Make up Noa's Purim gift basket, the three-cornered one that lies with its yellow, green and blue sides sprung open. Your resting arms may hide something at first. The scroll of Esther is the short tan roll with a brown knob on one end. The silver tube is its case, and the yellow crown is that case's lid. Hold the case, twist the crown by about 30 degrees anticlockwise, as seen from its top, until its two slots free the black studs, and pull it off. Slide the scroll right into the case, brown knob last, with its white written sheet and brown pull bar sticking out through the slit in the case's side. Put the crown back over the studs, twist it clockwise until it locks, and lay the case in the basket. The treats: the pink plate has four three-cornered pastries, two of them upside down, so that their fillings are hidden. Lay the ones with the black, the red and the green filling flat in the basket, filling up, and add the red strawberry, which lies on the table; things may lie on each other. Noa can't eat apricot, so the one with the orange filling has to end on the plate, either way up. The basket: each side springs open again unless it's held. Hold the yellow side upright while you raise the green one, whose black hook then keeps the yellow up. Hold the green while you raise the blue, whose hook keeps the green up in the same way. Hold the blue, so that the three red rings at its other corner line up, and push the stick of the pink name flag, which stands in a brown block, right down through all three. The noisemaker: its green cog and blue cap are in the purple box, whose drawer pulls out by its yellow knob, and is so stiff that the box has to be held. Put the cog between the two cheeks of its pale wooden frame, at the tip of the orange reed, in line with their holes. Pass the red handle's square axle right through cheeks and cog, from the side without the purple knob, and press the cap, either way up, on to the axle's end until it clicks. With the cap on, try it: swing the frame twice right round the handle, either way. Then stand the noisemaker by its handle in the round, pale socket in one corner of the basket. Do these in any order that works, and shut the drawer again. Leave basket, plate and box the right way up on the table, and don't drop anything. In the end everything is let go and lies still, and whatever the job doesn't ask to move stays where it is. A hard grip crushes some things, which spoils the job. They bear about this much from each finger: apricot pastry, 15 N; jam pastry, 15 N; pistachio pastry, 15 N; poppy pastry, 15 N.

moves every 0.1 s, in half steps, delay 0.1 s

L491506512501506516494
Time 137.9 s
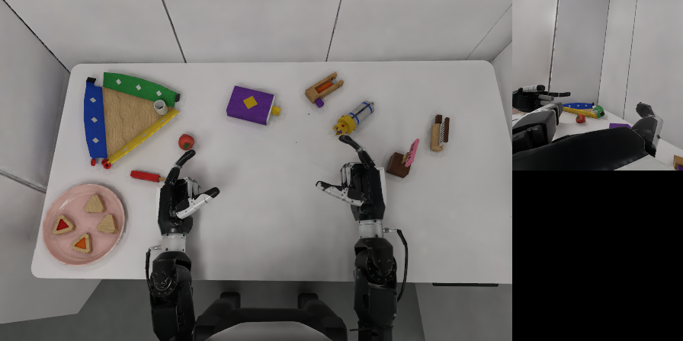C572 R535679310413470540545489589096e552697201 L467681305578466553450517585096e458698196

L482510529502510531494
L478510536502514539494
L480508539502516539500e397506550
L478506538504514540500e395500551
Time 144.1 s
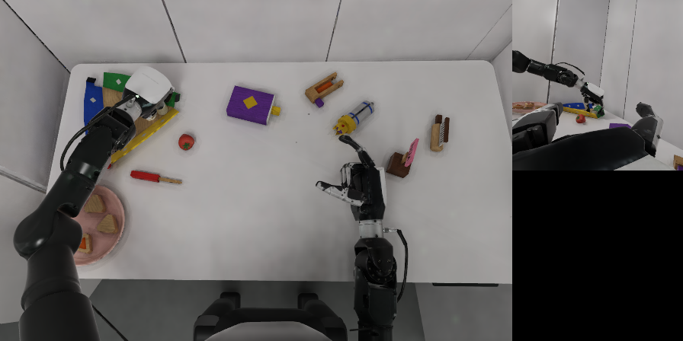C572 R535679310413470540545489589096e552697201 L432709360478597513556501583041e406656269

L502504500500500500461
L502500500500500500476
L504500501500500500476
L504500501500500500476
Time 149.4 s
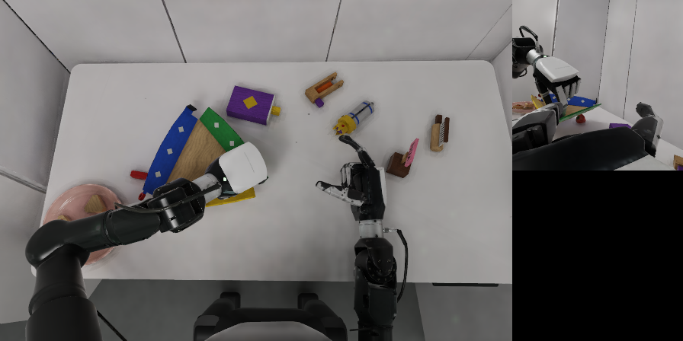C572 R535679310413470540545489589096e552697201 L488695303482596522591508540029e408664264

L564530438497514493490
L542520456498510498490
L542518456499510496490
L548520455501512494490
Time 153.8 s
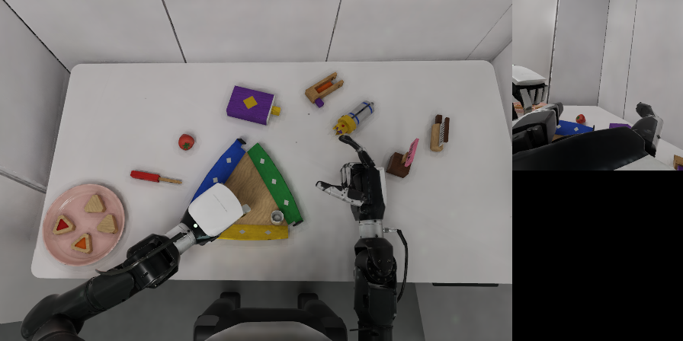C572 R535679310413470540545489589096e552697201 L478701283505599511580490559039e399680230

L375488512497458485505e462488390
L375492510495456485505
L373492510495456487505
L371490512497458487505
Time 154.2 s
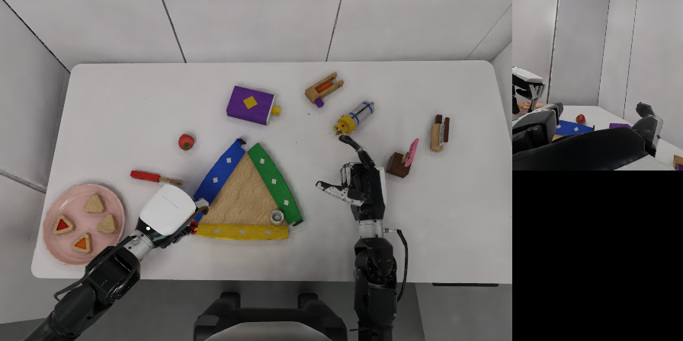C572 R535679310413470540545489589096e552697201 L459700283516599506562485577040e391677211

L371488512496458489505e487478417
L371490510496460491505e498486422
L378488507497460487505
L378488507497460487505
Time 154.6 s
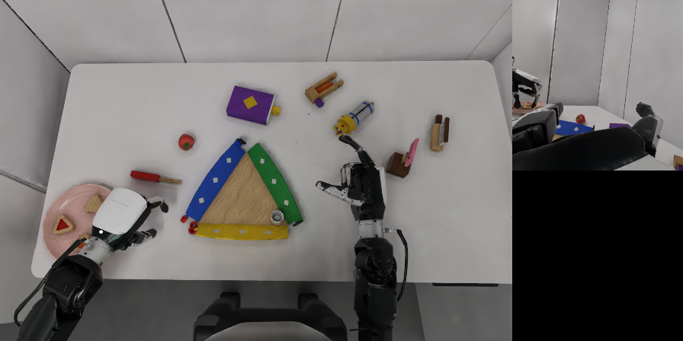C572 R535679310413470540545489589096e552697201 L438700283525597504539486591043e387672197

L374486508496458489506
L371486510496458489505e498484461
L371486510496460489505e502490470
L371484510496460489505
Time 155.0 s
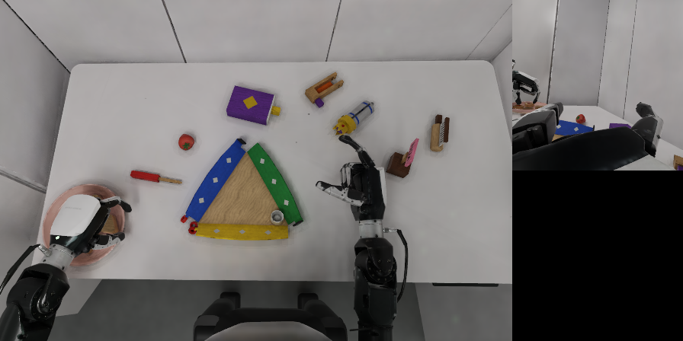C572 R535679310413470540545489589096e552697201 L418700283536593505514489598046e386668188

L380484507496462491505
L382484508496462491505
L388484507496464491505
L396486507495468493505e497498505
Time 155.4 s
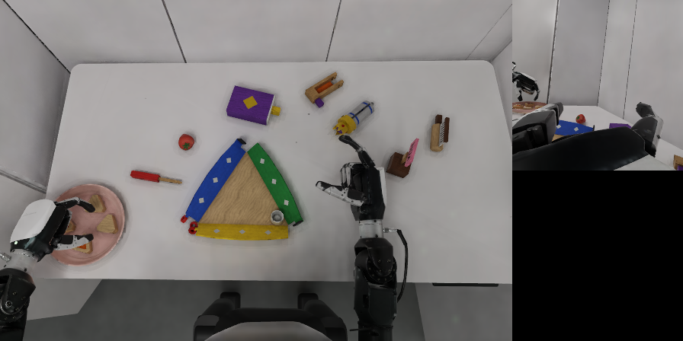C572 R535679310413470540545489589096e552697201 L398700282545589508490496599048e386666185

L414490509499474496500e502506511
L427494515503476496500
L450504514503482496500
L465510511500488498500
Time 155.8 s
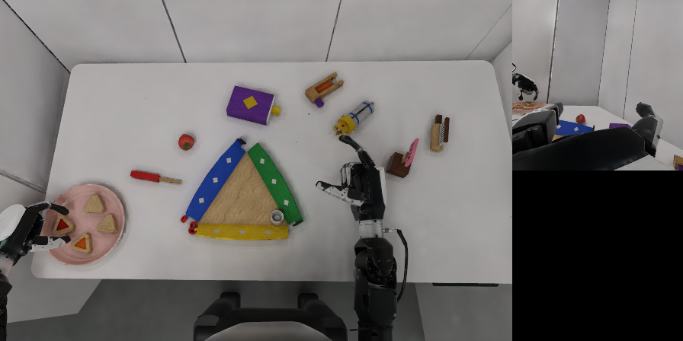C572 R535679310413470540545489589096e552697201 L385703281547587511475502597050e386666185

L473508511502490498500
L477502513504494501500
L483492515506496501500
L487484516505496503500e506512509
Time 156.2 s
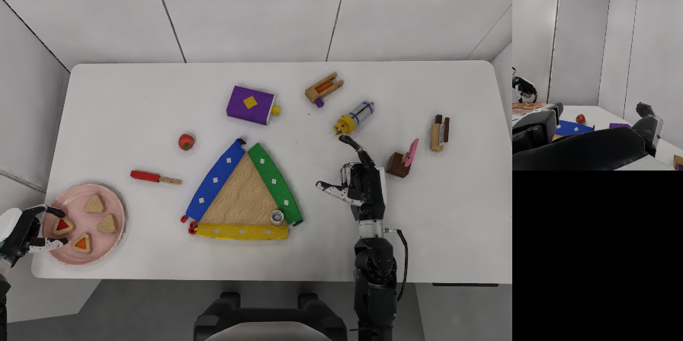C572 R535679310413470540545489589096e552697201 L381707281549586511471504596050e387668185

L487484514505496503500e507510508
L489484514505496503500
L487484512505496503500
L487484512505496503500
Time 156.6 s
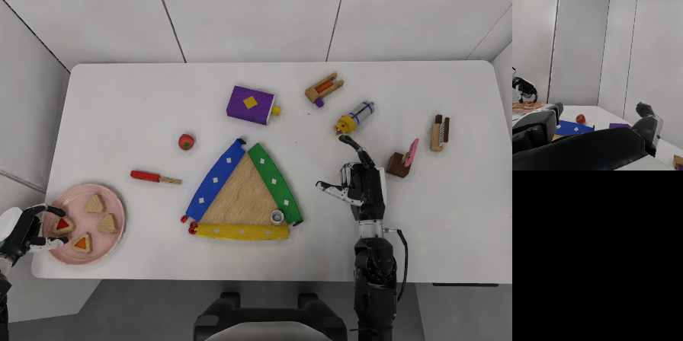C572 R535679310413470540545489589096e552697201 L381707282549586511471504596050e387669186

L490486510
L494490507
L497494504
hold
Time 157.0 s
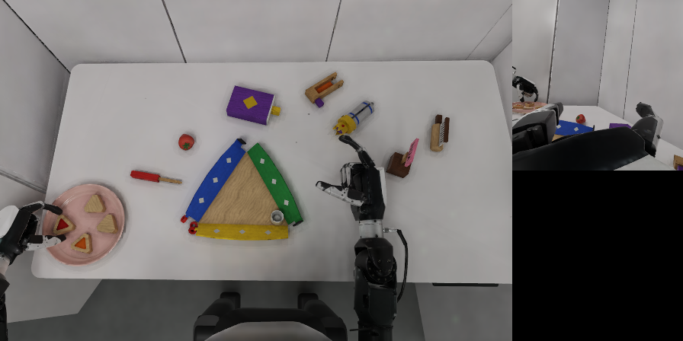C572 R535679310413470540545489589096e552697201 L380706283548586513470502595050e387669186

hold
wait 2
L498512502500500500496
L495520503502498500500
L495524503
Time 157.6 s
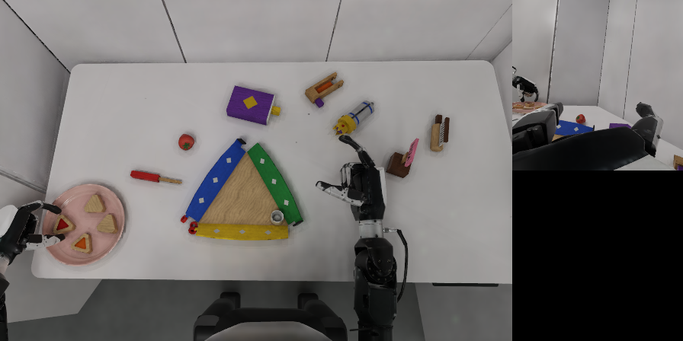C572 R535679310413470540545489589096e552697201 L379706283548587515469501595050e388670187

L502522502500498500500
L502520502
L502514502
L500516500500500500495
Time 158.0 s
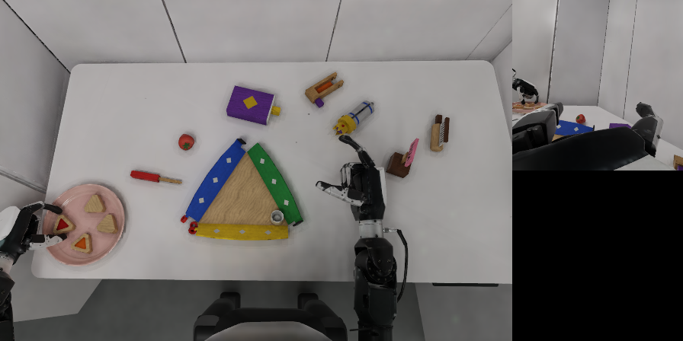C572 R535679310413470540545489589096e552697201 L378709284547587516467500594050e389672187

L502516500500500500495
L504516499500502500494
L506510499500502500492e510510502
L504504501500502500492e508508502
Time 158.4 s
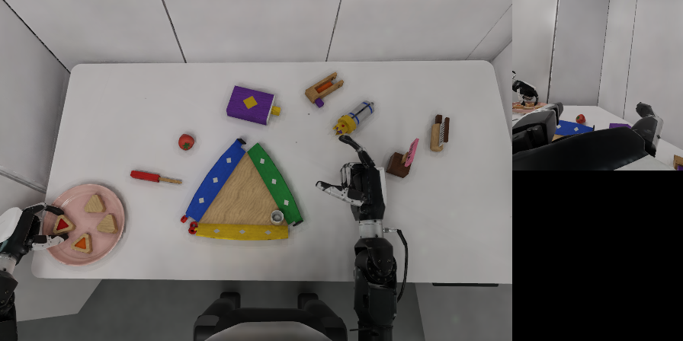C572 R535679310413470540545489589096e552697201 L378712284546587516467500594044e390672187

L504502501500502498492
L504502499500502498492
L504504499498502500495
L502504498498500500495
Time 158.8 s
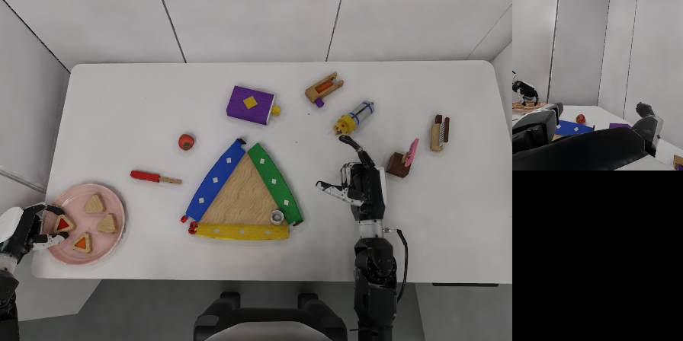C572 R535679310413470540545489589096e552697201 L378712284546587517467500594042e391673188

L502502498500500500506
hold
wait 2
L498464502502502502500
L498428502504502503500
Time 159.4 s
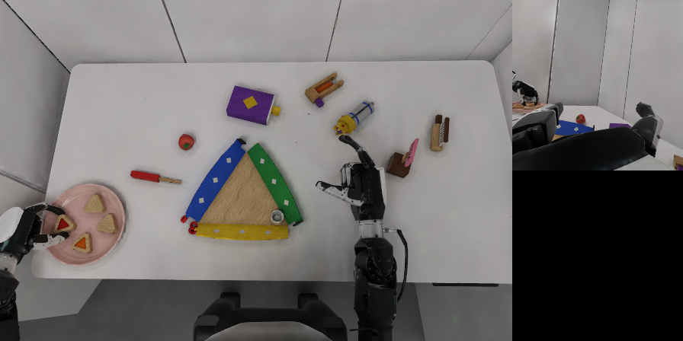C572 R535679310413470540545489589096e552697201 L379711284547587516467500595042e390673188

L525420509502512502500
L554432515500520500500
L585446522498532500500
L599452527500538502500
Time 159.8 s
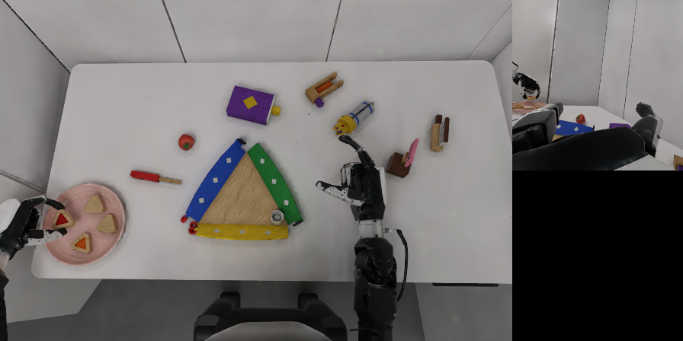C572 R535679310413470540545489589096e552697201 L386700285549587511477501597041e387670189

L606456531504542503500e488500549
L608460529504542503500e492508556
L613474526504542501500
L614484524506542501500
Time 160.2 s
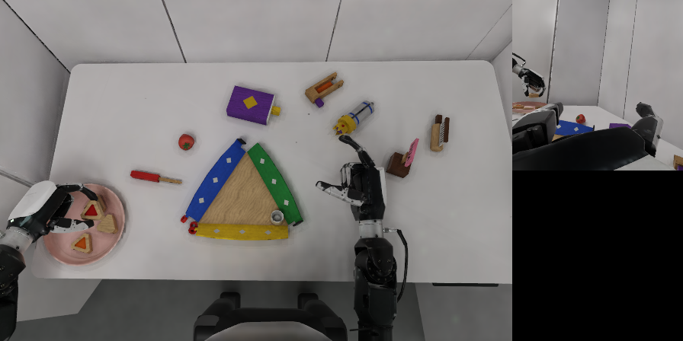C572 R535679310413470540545489589096e552697201 L406694289550587497503502600041e385670197

L617496518504542501500
L621502515502542500500
L621502515502542500500
L621502517502542498500
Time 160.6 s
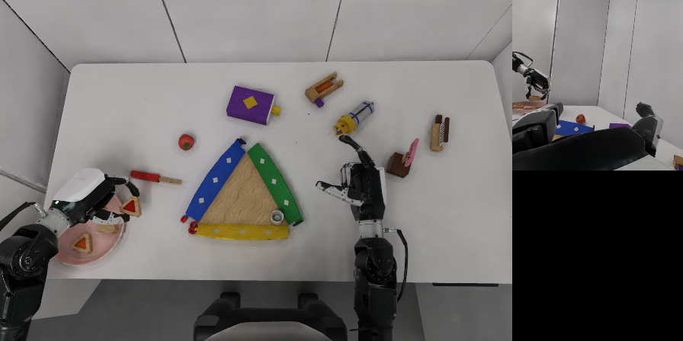C572 R535679310413470540545489589096e552697201 L428694291546587484530502595041e387673208

L621500517502540498500
L621502517502540498500
L621502517502540498500
L621502517502542498500
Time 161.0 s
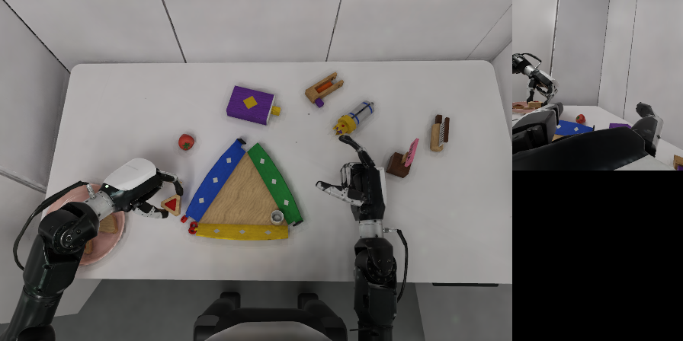C572 R535679310413470540545489589096e552697201 L451696293541587472555502584041e393677223

L619500517502540498500
L615500518502538498500
L607500516502536498500e545492587
L599500515502532498500e542486582
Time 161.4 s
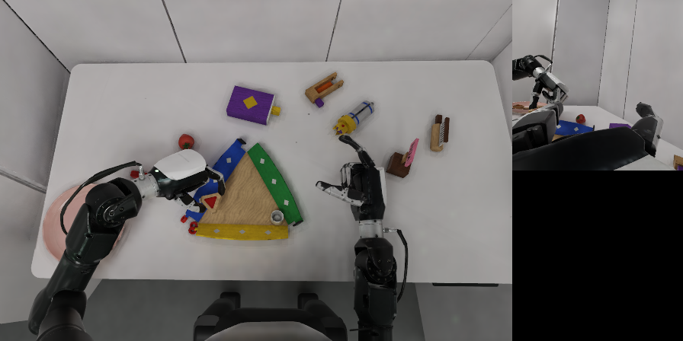C572 R535679310413470540545489589096e552697201 L472698295532587462575501567041e403680239

L577506514502526498500
L565510512502520498500
L547518510500512498500
L534524505500510498500
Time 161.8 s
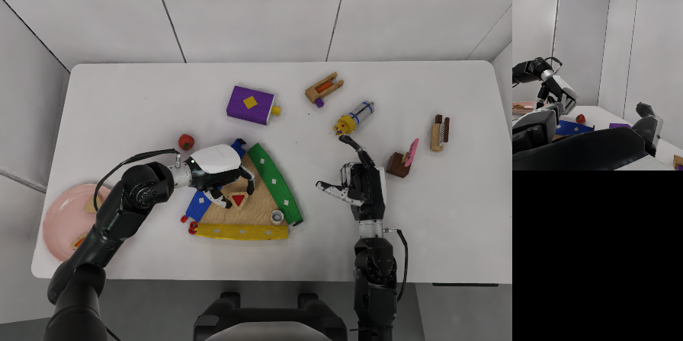C572 R535679310413470540545489589096e552697201 L486700297526587458584501554041e410679250

L522524505500508500500e507494516
L518520504502506500500e503490515
L509508504
hold
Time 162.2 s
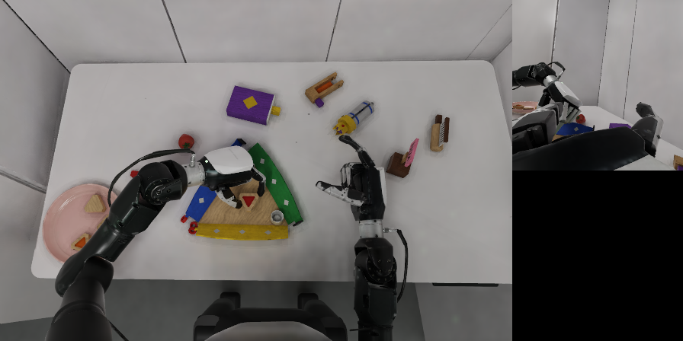C572 R535679310413470540545489589096e552697201 L491705297524587457587500549041e413679252

hold
hold
hold
hold
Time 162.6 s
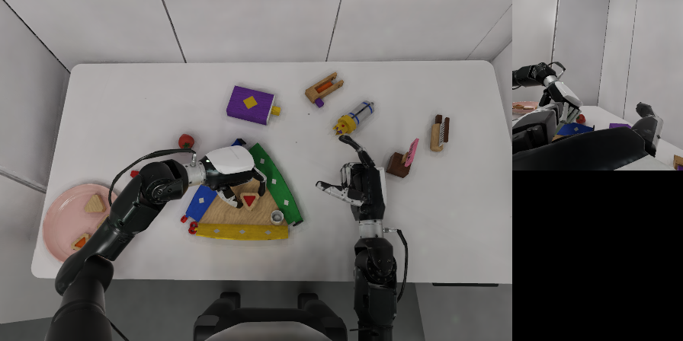C572 R535679310413470540545489589096e552697201 L491705297524587457587500549041e413678253

hold
L500514500500502502500
L502524498499502504500
L503526496497500505500
L505516495
L505512497e495492505
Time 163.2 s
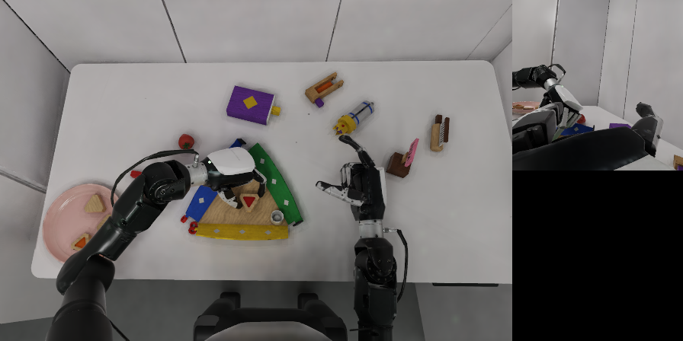C572 R535679310413470540545489589096e552697201 L491708297522587457587502548041e413678253

L502514498e491490506
L496518497
L494518501
L496518499
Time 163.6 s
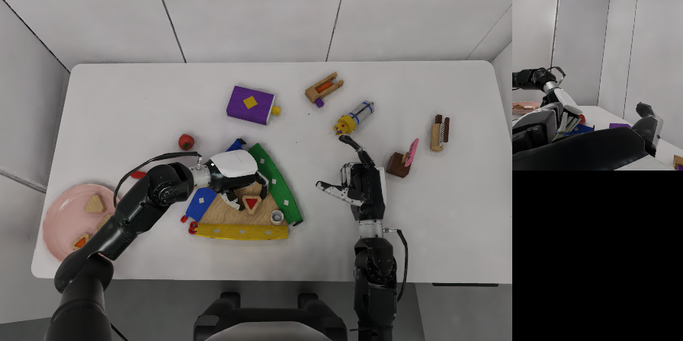C572 R535679310413470540545489589096e552697201 L492711297522587456588502548041e413678254

L496512497
L499506496500500502521e493492505
L499504496500500502521e493492505
L496504499500500502509
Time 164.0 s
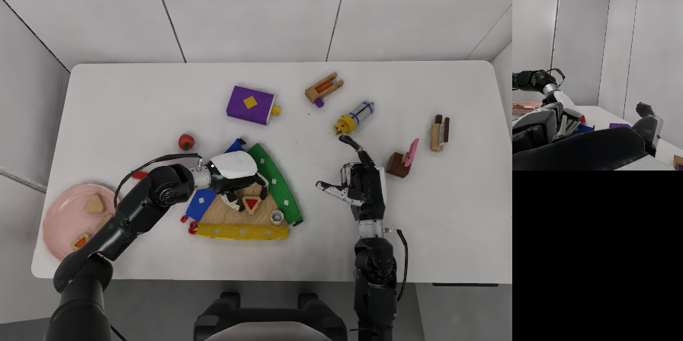C572 R535679310413470540545489589096e552697201 L492712297522587457588502548046e412678254

hold
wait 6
L497454504504500499500
L494408507509502498500
L461416502511492506500
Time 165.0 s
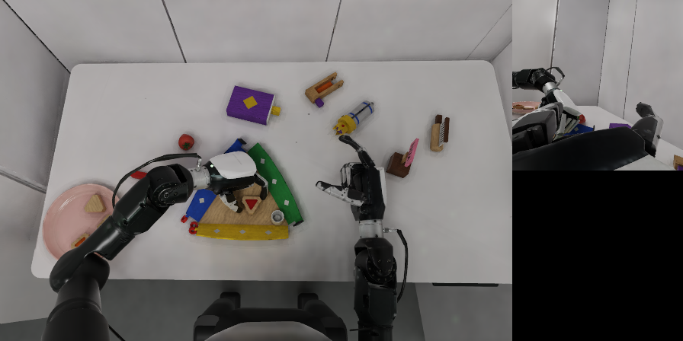C572 R535679310413470540545489589096e552697201 L491709296521587456588503548050e410676254

L427448499511478515500
L405478486510472519500
L400490479512472519500
L401488477514474519500
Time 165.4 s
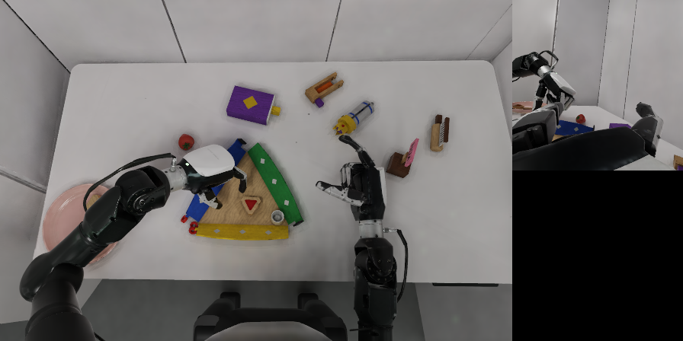C572 R535679310413470540545489589096e552697201 L478700296518592466579508561050e400671250

L400486479515474517500
L402484479515474517500
L402486479517474518500e463502423
L404486480517474518500e474510419
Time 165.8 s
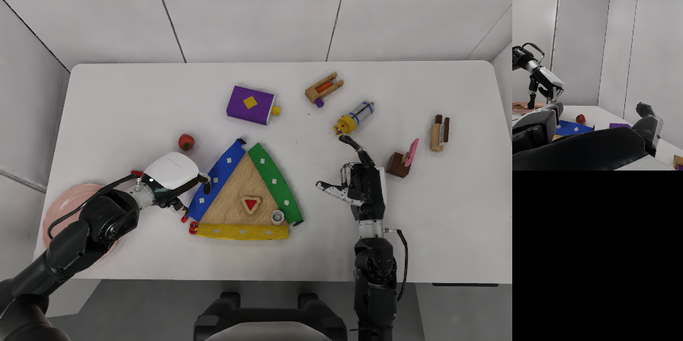C572 R535679310413470540545489589096e552697201 L458697294510597479565510576050e389667238

L409488477513472515500
L407494474511472517500
L405498474510472519500e484502423
L410502473510474519500e497514420
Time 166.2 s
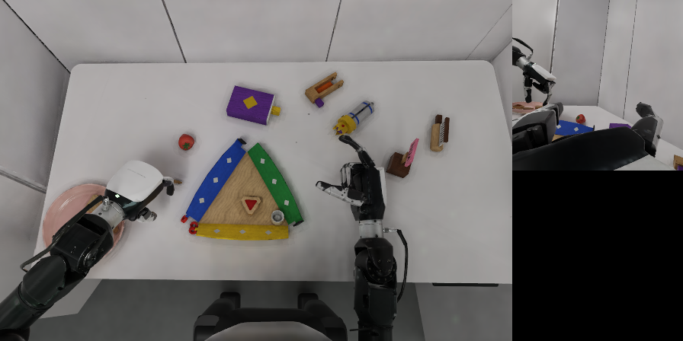C572 R535679310413470540545489589096e552697201 L439695292500600491547508588050e383667224

L416504470511474517500
L425510468509474516500
L427512470508474518500e515522428
L430512473507476516500e526532434
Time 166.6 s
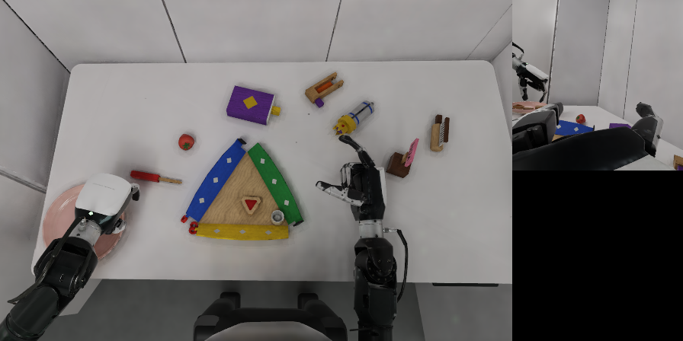C572 R535679310413470540545489589096e552697201 L422696288487599498528505596050e383668211

L440518473505478513500
L454524476504482511500
L467528481503488507500
L479532485502492502500e546542457
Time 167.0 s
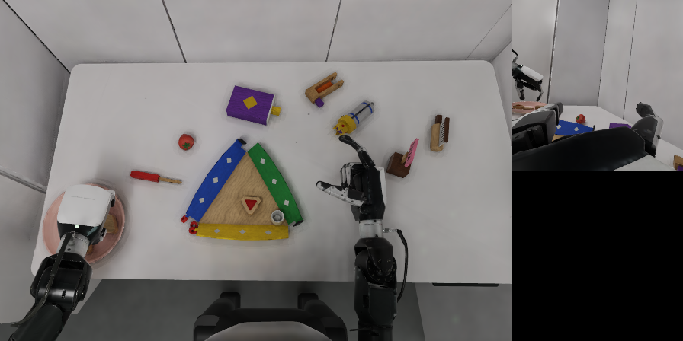C572 R535679310413470540545489589096e552697201 L411699285477597501515503599050e387672201

L484536487499494504500e557550461
L492532490502494500500
L495524495502496500500
L495510497e527522487
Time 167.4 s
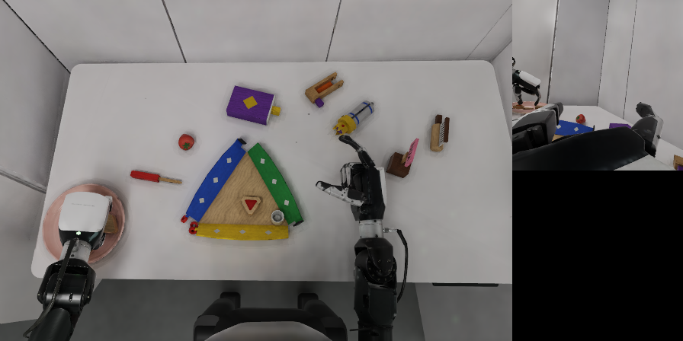C572 R535679310413470540545489589096e552697201 L407704283474597501511502599050e393678195

Le524518493
hold
hold
hold
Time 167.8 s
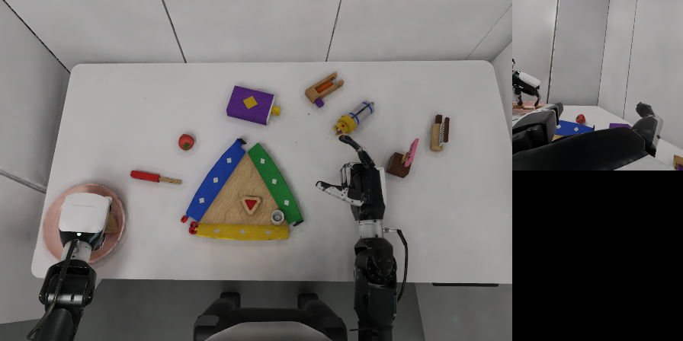C572 R535679310413470540545489589096e552697201 L407705283474597501511501599050e396680194

hold
hold
hold
hold
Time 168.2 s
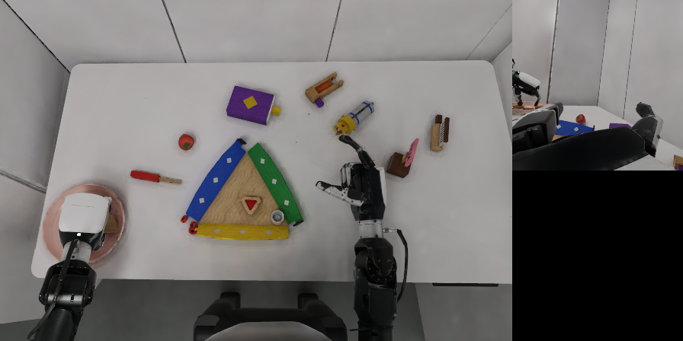C572 R535679310413470540545489589096e552697201 L407705283474597501510502599050e397681193

L502512500500500500496
L502522498
L505526497e530520486
L505524497e531520488
L504520499
